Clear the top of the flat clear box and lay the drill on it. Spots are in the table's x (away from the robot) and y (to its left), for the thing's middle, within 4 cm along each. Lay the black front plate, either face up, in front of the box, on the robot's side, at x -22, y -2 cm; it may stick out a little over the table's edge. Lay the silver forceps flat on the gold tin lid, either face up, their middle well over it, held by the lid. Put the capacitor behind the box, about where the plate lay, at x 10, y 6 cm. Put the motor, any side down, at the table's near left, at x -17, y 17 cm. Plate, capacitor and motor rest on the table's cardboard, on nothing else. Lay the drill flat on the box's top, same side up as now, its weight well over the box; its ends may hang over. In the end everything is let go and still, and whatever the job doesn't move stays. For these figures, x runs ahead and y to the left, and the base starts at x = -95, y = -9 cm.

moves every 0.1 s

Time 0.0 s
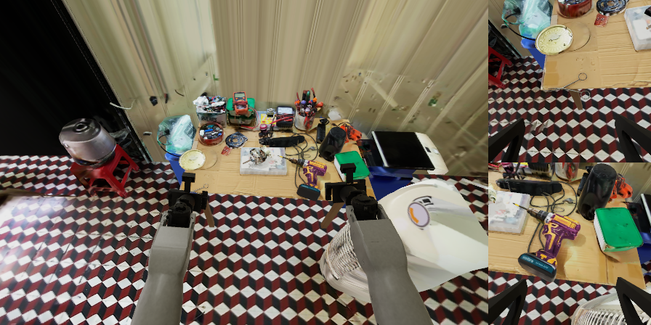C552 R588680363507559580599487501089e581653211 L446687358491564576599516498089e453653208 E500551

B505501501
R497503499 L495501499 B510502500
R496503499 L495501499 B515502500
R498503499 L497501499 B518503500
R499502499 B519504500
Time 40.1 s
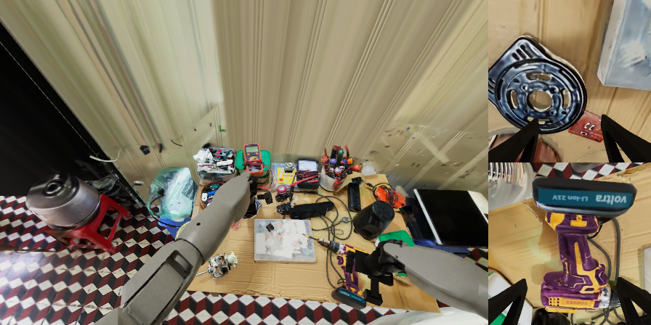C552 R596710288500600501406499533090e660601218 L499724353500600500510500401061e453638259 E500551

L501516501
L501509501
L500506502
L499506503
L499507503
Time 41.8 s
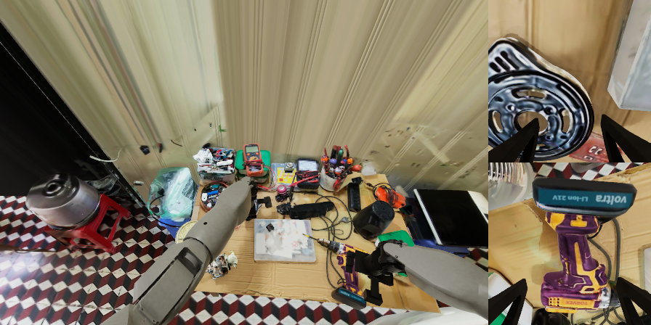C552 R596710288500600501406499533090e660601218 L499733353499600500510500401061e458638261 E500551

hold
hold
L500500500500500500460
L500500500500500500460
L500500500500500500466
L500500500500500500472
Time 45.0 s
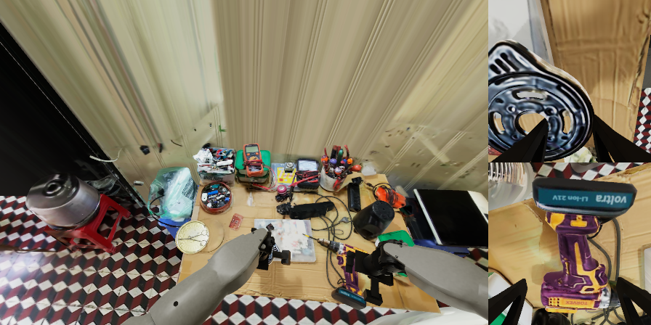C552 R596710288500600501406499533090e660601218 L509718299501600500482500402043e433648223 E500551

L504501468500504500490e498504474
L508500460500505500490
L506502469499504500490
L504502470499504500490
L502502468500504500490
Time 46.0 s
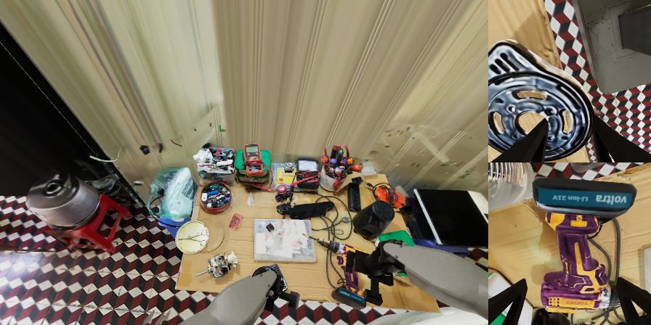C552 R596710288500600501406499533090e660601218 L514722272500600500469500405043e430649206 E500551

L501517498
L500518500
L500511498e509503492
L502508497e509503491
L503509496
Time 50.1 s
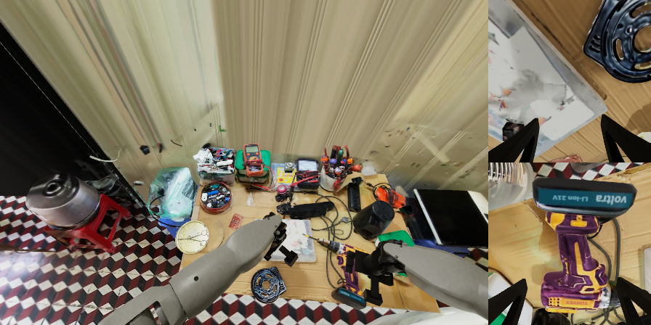C552 R596710288500600501406499533090e660601218 L519717311500600500431500427061e440645240 E500551

L506496533500509500500
L507496538500511500500
L506494529501507500500
L506495530501508500500
L506500530500511500500
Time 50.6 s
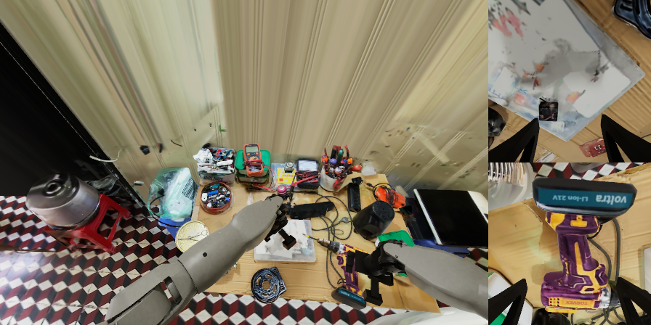C552 R596710288500600501406499533090e660601218 L521715325500600500422500438061e445642250 E500551

L505502527500510500500
L504505523501505500500
L502512515
L503515508
L502516501
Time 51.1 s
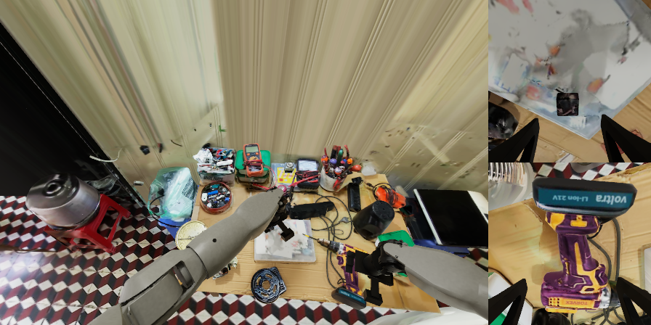C552 R596710288500600501406499533090e660601218 L523720334500600500417500445061e451639257 E500551

L501513500
L501510500
L501509500
L501509500
L501508500
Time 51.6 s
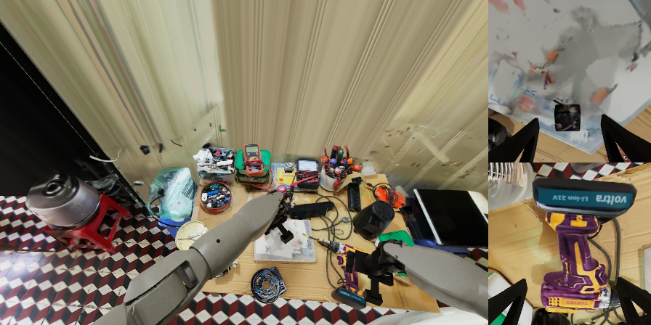C552 R596710288500600501406499533090e660601218 L523725334500600500417500445061e453640257 E500551

L500508500
L500505500
L500502500
hold
hold
hold
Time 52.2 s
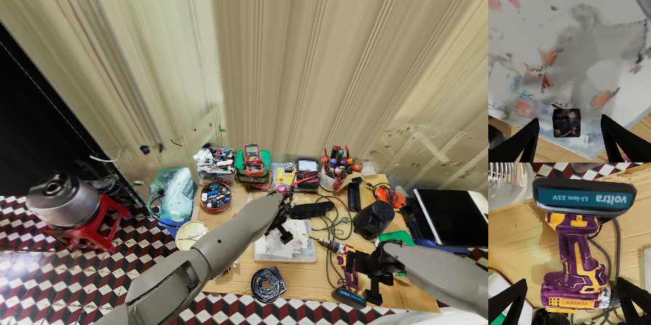C552 R596710288500600501406499533090e660601218 L523727334500600500417500445061e453640257 E500551

L500502503500501500487
L499504506500501500487
L499502505500500500460
L499500503501500500465
L499500501500500500477
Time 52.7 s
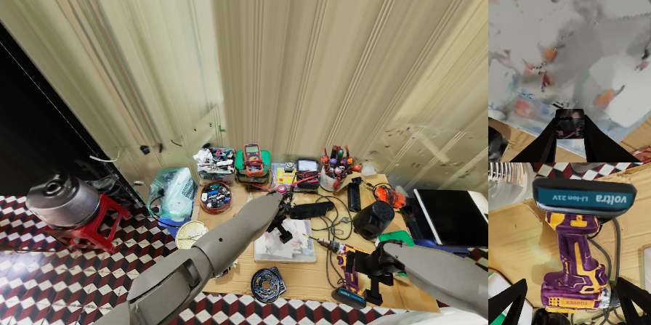C552 R596710288500600501406499533090e660601218 L523728335500600500416500446025e454639258 E500551

L499500501500500500488
L499500501500500500488
L499500501500500500488
L495489504
L492478508500498500490
L484480519501495500490
L473490529501492500490
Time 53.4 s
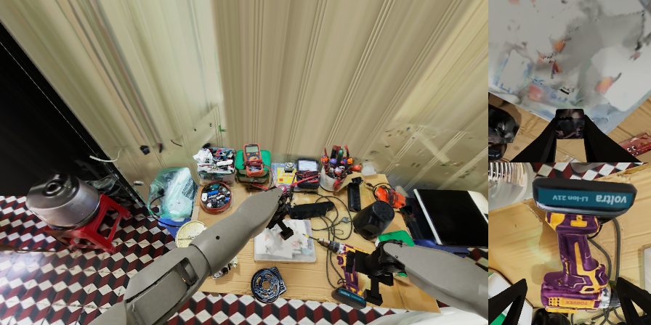C552 R596710288500600501406499533090e660601218 L522722338501600500417501445025e452639259 E500551

L473496526500492501490
L471500524500492501490
L473501525500492501490
L471502528500491501490
L480499520500494500490
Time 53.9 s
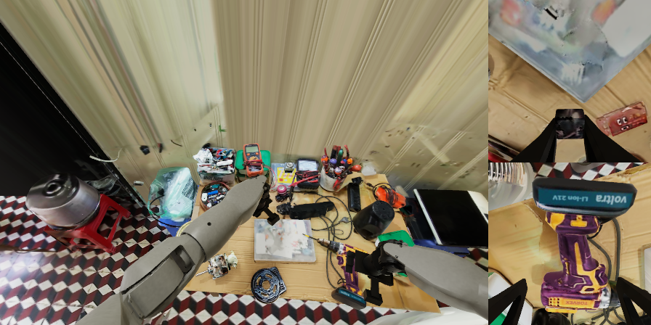C552 R596710288500600501406499533090e660601218 L508722350499600500425499434025e451635264 E500551

L481498522500494500490
L480501522500493500490
L477503523500492500490
L484508518500494500490
L491512512500497500490
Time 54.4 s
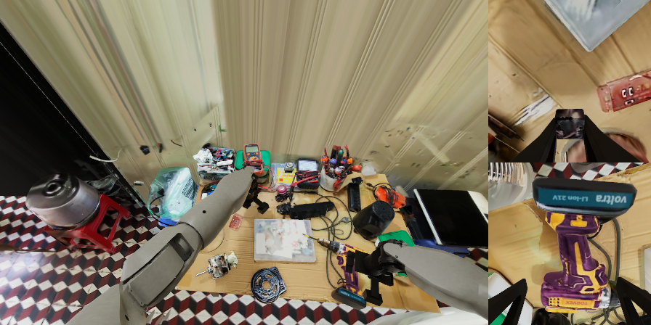C552 R596710288500600501406499533090e660601218 L498724360499600500432500427025e452632268 E500551

L497514506
L501508502
L502507501
L500508501
L500509501
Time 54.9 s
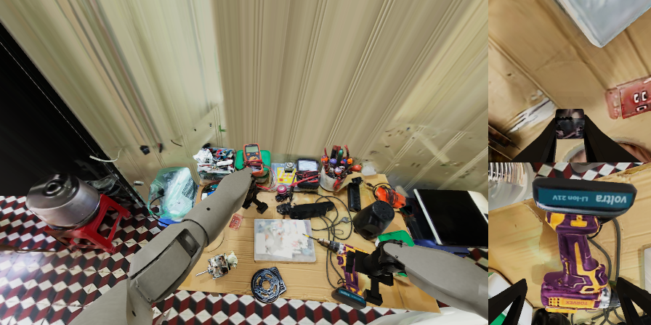C552 R596710288500600501406499533090e660601218 L498728361500600500433500426025e456631270 E500551

L501509500
L501508500
L502507501
L501506501
L501503501
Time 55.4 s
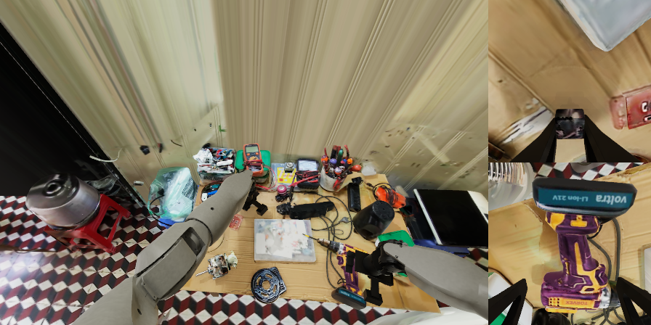C552 R596710288500600501406499533090e660601218 L498732361500600500433500426025e458631271 E500551

hold
hold
hold
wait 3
L500501500500499500520
L500501500500499500520
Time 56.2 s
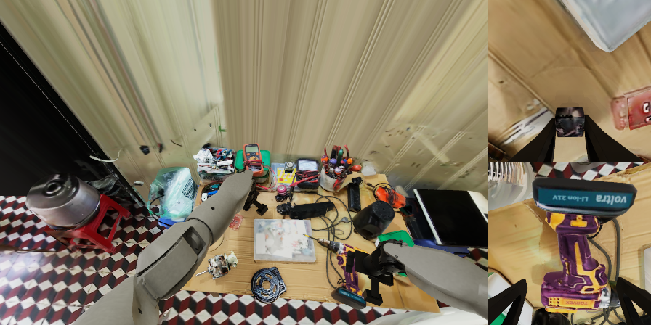C552 R596710288500600501406499533090e660601218 L498732361500600500433500426034e459631271 E500551

L500500500500500500516
hold
hold
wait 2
R497514498 L499485500
R495528497 L499471500
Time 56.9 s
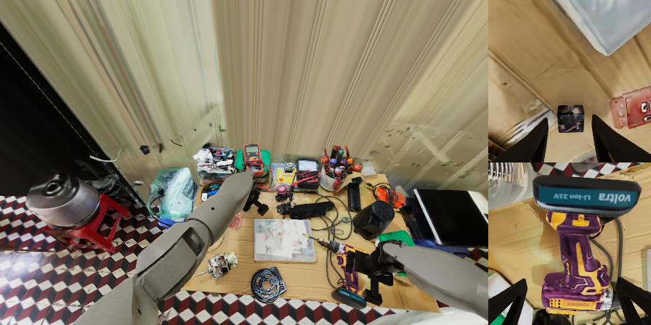C552 R596711288500600501406500533090e659602218 L499731360500600500432500427043e459631271 E500551

R494534496 L494463499502497499500
R492530495 L482465497502494499500
R495519498 L479479495501495500500
R498516500 L473490490502493500500
R498518501 L468493487503489499500
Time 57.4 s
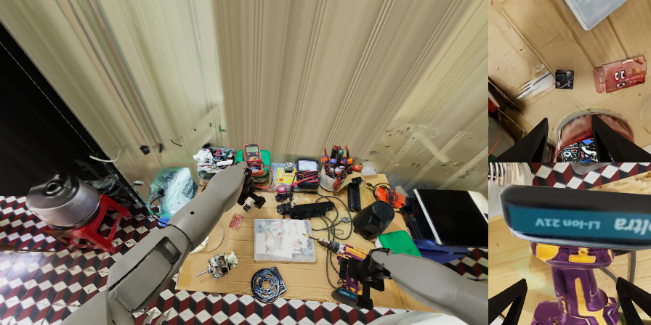C552 R595725286500600500406500533090e654609219 L494715360502600505439505421043e444633265 E500551

R499519501 L470493483502489499500
R497511501 L463493485502488499500
R497504499 L462491486503487499500
L464490486503488499500
L464492485503489499500
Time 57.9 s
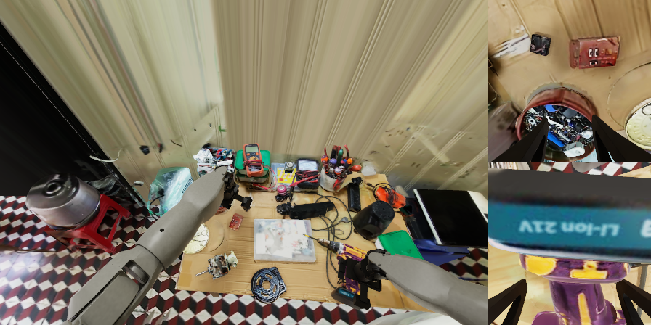C552 R595729286500600500406500534090e653611219 L478710355503599511457511411043e429636253 E500551

L465492484503488499500
L467491485503488499500
L465492485503488499500
L465490485503488499500
L467491486503488499500
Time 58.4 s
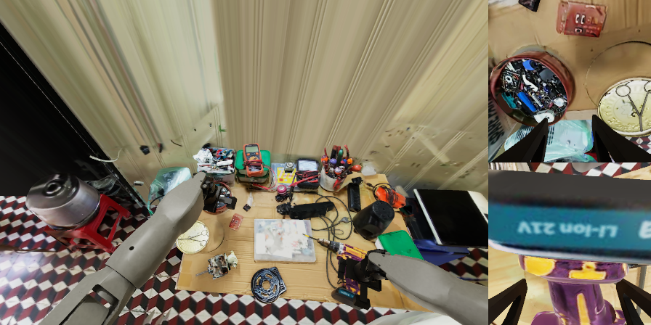C552 R595729286500600500406500534090e653611219 L462704349502598517477517404043e417636242 E500551

L466491486503488499500
L469492487503489498500
L472493487503491499500
L478496489502493500500
L484497490501494499500
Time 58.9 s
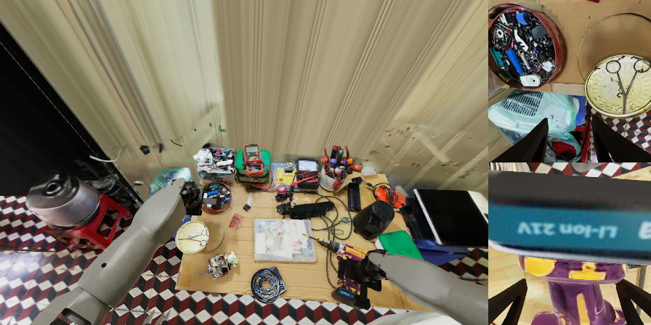C552 R595729286500600500406500534090e653611219 L449700345500597523493523403043e409635233 E500551

L487496493501495499500
L488496494501496499500
L489497495501496500500
L490498496501496500500
L492499496501497500500
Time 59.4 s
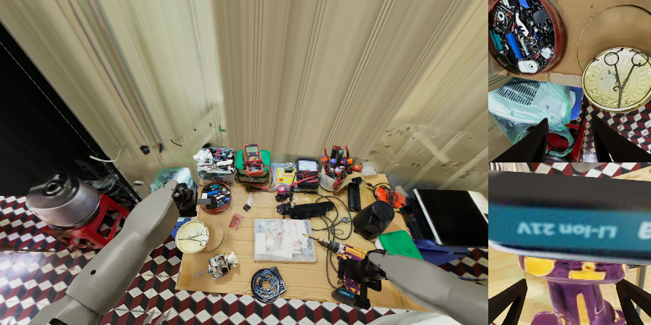C552 R595729286500600500406500534090e653611219 L445698343500597525500525403043e406635229 E500551

L493499496501498500500
L492498496500497499500
L492498496
L495499498
L498500498
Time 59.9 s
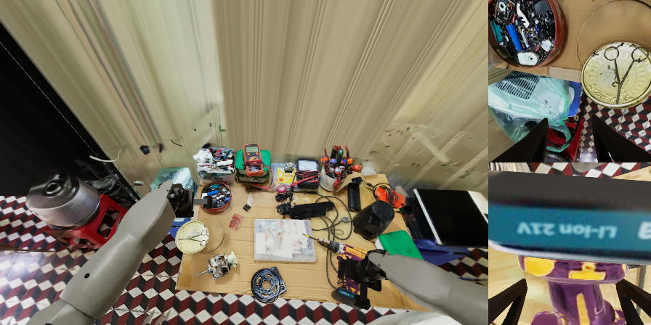C552 R595729286500600500406500534090e653611219 L442697342500597525502525403043e405634227 E500551

L500501498
hold
hold
L500501498
hold
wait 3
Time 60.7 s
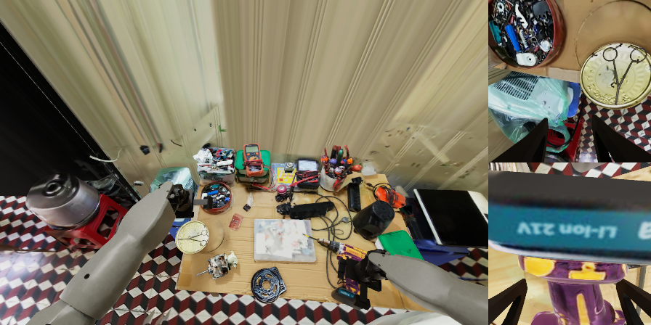C552 R595729286500600500406500534090e653611219 L442697342500597525503525403043e405635227 E500551

R500500500500501500460
R500500500500501500460
R501500499500500500460
R501500499500500500460
R501500500500501500460
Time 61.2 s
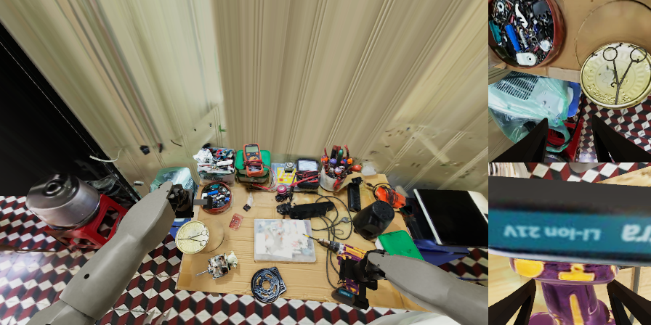C552 R594729286499600500406499534071e653611219 L442697342500597525503525403043e405634227 E500551

R500501500500501500460
R500487499
R500473499
R495463501
R494456513
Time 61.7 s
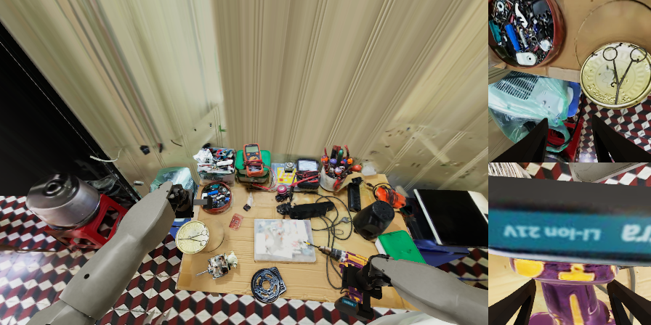C552 R593723279500600494406502533072e655609217 L442697342500597525503525403043e405634227 E500551

R485463529505508500490
R478472533505516500490
R469483532504520501490
R458490527503520502490
R452492526503519503490
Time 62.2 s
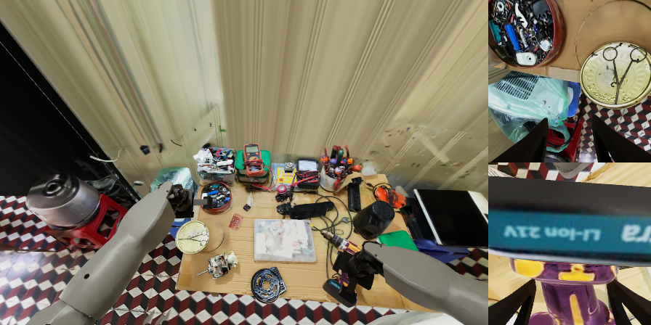C552 R584717287502600496419504559071e651613219 L442697342500597525503525403043e405634227 E500551

R453491529503520503490
R458490531503521502490
R460489533503521501490
R460489532503520501490
R459489532504520502490
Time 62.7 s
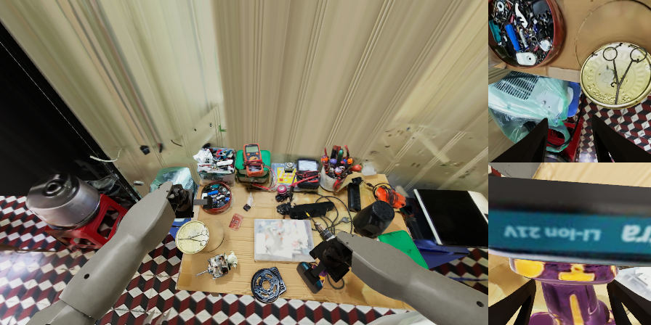C552 R567718295502600496445504584071e637627223 L442697342500597525503525403043e405634227 E500551

R458488532504521502490
R456488532504521502490
R456487531503520502490
R457487532503520502490
R458486533503521501490
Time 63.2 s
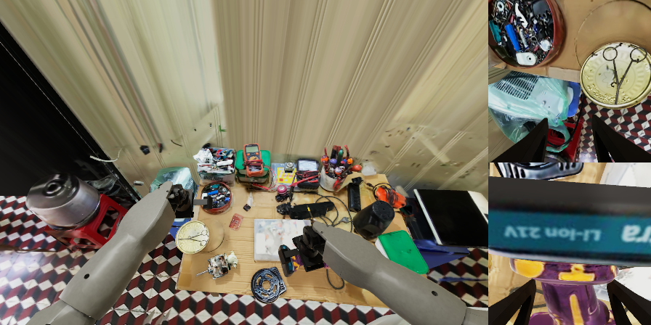C552 R550718302502600496479504598071e620637227 L442697342500597525503525403043e405634227 E500551

R458486534504521501490
R457486533504520502490e453519510
R458486531504519502490e452518507
R469487523504513502490
R472491516502511503490
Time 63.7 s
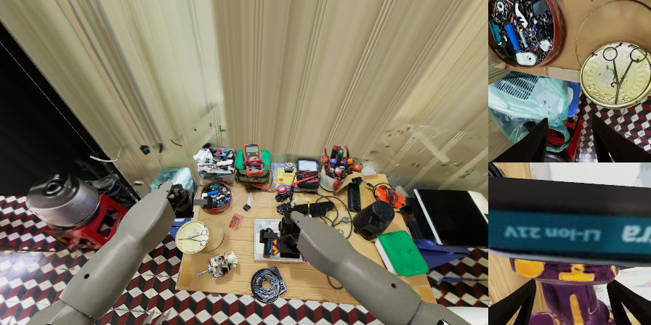C552 R535717311502600498508502600071e602645230 L442697342500597525503525403043e405634227 E500551

R476492515501511502490
R485493518502510501490e467510496
R488494519504504501490e468511491
R487497515504501502490
R487501507
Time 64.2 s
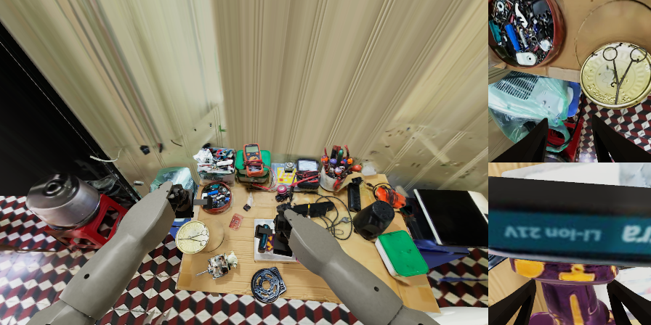C552 R532721313502600498518501598071e591649227 L442697342500597525503525403043e405634227 E500551

R490499506e481505494
R495496511503500501490e479506492
R494496513503501502490
R492497509
R493499508
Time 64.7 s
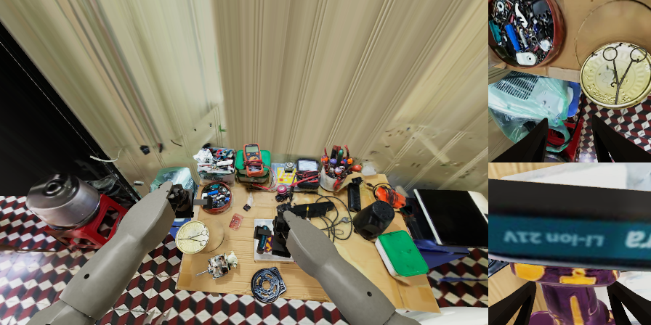C552 R531723314502600498519501598071e585650224 L442697342500597525503525403043e405634227 E500551

R494499507e485503496
R495497507e486503496
R494497505
R496497506
R497498505
R497497505
R496497505
R497498505
R498498505
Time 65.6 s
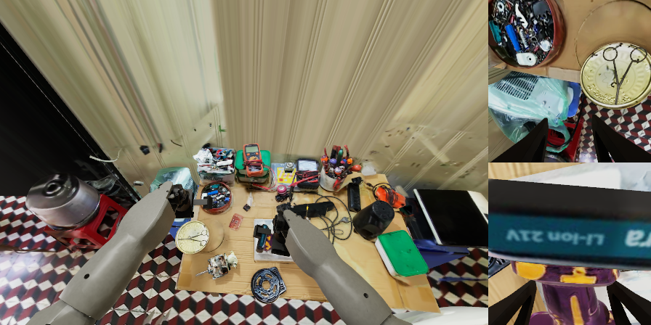C552 R531723315501600499519501598071e582651222 L442697342500597525503525403043e405634227 E500551

R498498504
R499498503
R500498503
R500499503
R500499502
R500499502
hold
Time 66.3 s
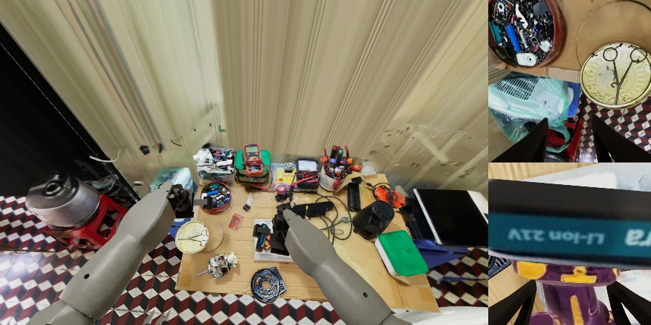C552 R530723316500600499519501598071e582651223 L442697342500597525503525403043e405634227 E500551

hold
R500499500500499500521
R500499500500499500521
R500499500500500500519
R502504494
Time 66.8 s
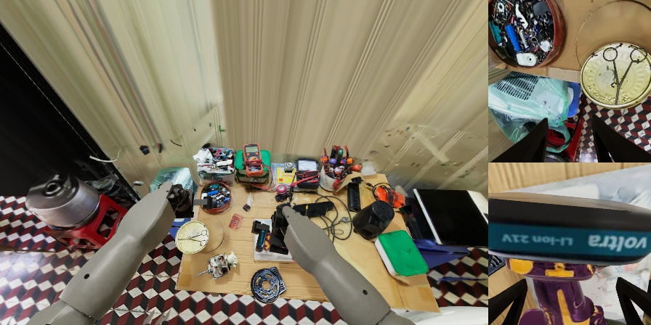C552 R529720319499600502518498598089e582651224 L442697342500597525503525403043e405634227 E500551

R503506492
R502506493
R502504495
R501488497
R501472499
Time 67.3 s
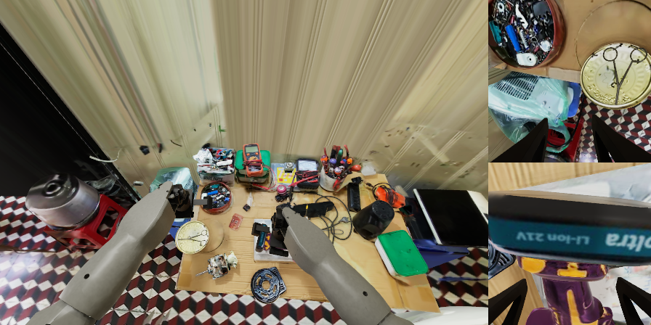C552 R528719316499600499518501598089e582651223 L442697342500597525503525403043e405634227 E500551

R502454503
R507447504e510499501
R520447507508500499500e514500489
R528452507514501500500
R534462497515499500500
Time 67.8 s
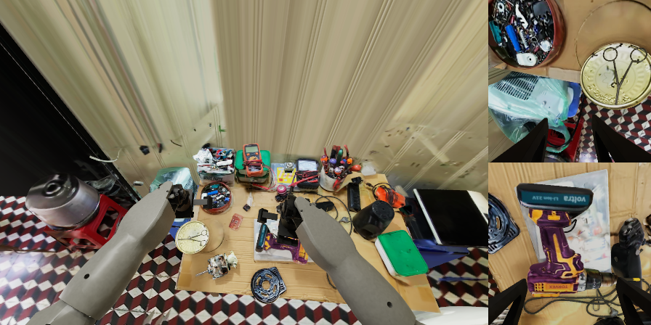C552 R535693319498599513519488597089e589650220 L442697342500597525503525403043e405634227 E500551

R544471493515499499500
R544475495514500499500e517499457
R541474497513500499500e508499459
R519486496508500500500
R498497492
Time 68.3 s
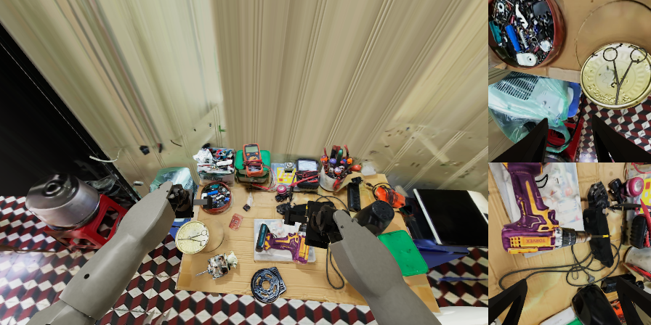C552 R553682318501595532519468593089e598649204 L442697342500597525503525403043e405634227 E500551

R496503496
hold
R499499502
R499499502
hold
hold
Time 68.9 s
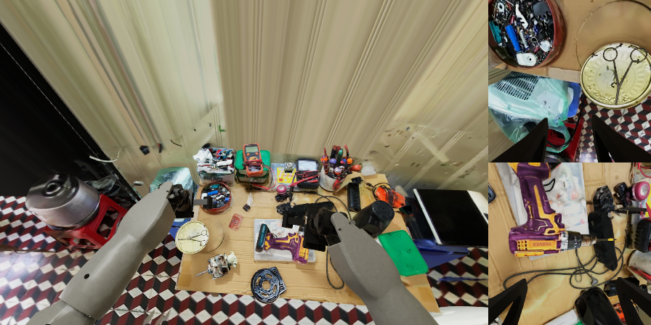C552 R552683317500595531518469593089e598649204 L442697342500597525503525403043e405634227 E500551

hold
hold
hold
hold
hold
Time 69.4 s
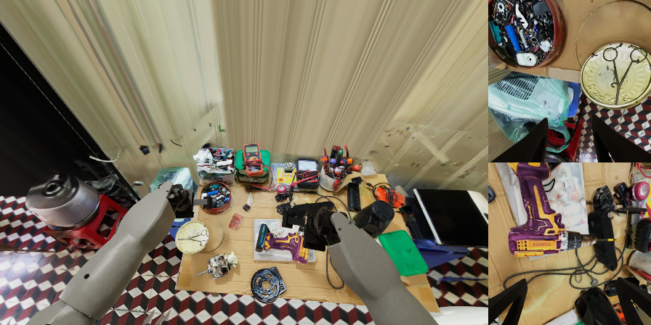C552 R552683317500595531518469593089e598649204 L442697342500597525503525403043e405634227 E500551

hold
hold
hold
hold
hold
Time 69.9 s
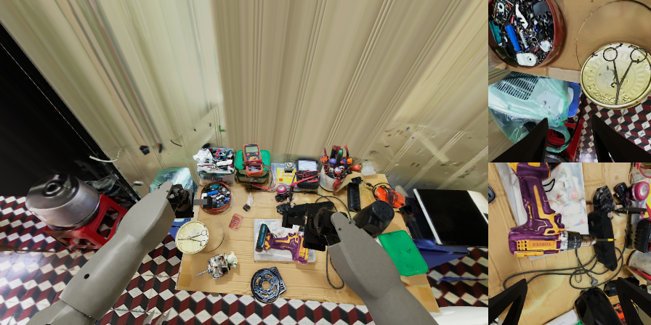C552 R552683317500595531518469593089e598649204 L442697342500597525503525403043e405634227 E500551

done
